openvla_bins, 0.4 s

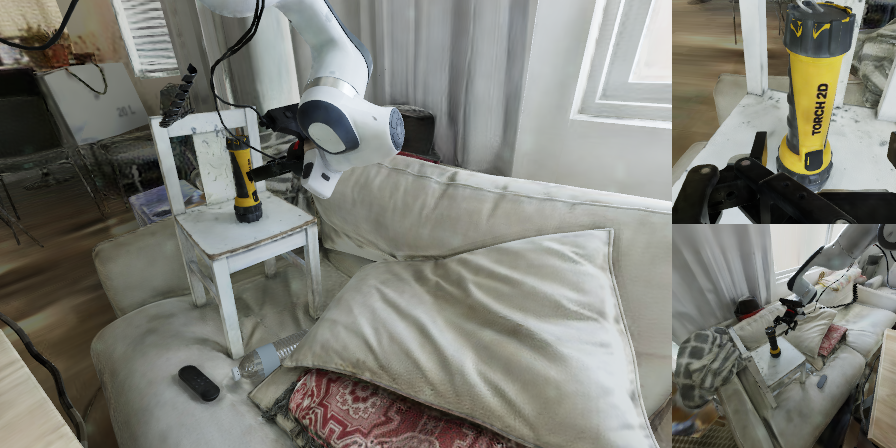R -163 -119 786, -77 10 63, 56 -38 74, 89. Camera 668, -8 -88 -47

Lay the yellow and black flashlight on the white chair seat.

98 135 152 128 128 128 255
